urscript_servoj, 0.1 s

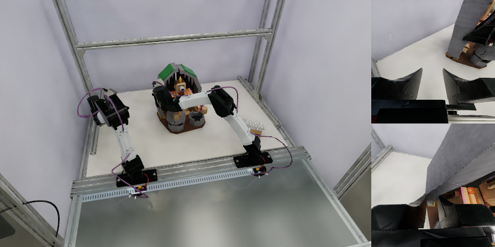R joints 57 131 103 7 46 9, 429 141 157, 96 16 -24, 19 -98 10, 23. L joints 28 101 49 38 72 13, 418 352 147, 71 -69 -9, -70 -72 0, 56. Camera -687 178 999, 72 -13 -69, -18 -98 0
servoj([0.9992, 2.2883, 1.7998, 0.1305, 0.8087, 0.1493]) # right
rq_move(185) # right
servoj([0.4874, 1.7576, 0.8499, 0.6610, 1.2622, 0.2304]) # left
rq_move(86) # left

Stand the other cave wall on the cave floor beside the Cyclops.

servoj([0.9944, 2.2794, 1.7829, 0.1559, 0.8140, 0.1448]) # right
rq_move(255) # right
rq_move(85) # left
